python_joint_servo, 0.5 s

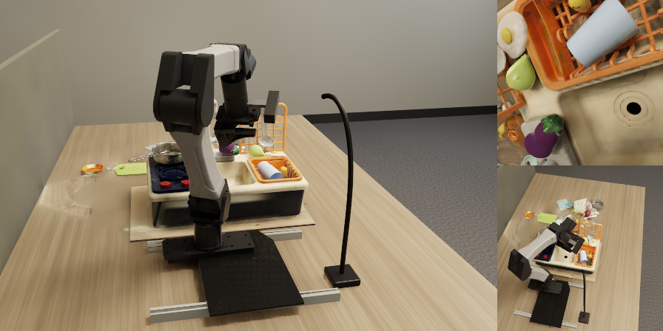R joints -29 63 61 -63 -1 84, 235 -77 200, 37 -18 -91, -84 35 -41, 54. Camera -903 115 597, 90 -20 -38, -22 -98 1
arm.servo_j([-0.511, 1.100, 1.056, -1.104, -0.024, 1.467])
arm.gripper.move(0.054)

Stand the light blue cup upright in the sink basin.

arm.servo_j([-0.955, 1.258, 1.197, -1.258, -0.255, 1.738])
